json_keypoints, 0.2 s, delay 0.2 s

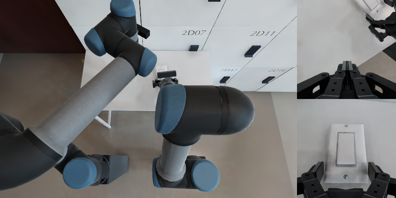R 488 -102 53, 63 9 -77, 14 -99 0, 67. L 474 53 264, -11 -1 -99, -58 -81 7, 1. Camera 68 -34 960, 32 2 -95, 1 -100 -1
{"right": {"points": [411.8, -112.5, 145.4, 482.0, -58.9, 53.2, 494.0, -144.8, 53.3]}, "left": {"points": [486.5, 54.3, 383.5, 467.6, 44.2, 265.0, 479.9, 61.6, 263.4]}}

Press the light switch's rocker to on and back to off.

{"right": {"points": [416.5, -117.5, 151.2, 484.3, -73.9, 59.1, 497.0, -119.9, 59.1]}, "left": {"points": [472.0, 72.0, 400.0, 455.3, 62.9, 281.1, 467.3, 79.4, 279.9]}}
